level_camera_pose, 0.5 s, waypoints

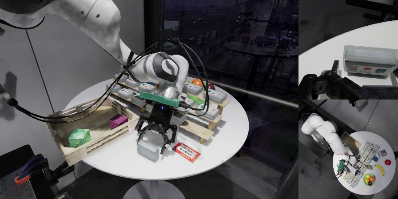R -4 426 414, -34 70 -63, -87 1 49, 83. Camera 453, -1 49 87, 100 1 0
R499607354466570437413501549083

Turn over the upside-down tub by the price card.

R498606353465571439413500550084
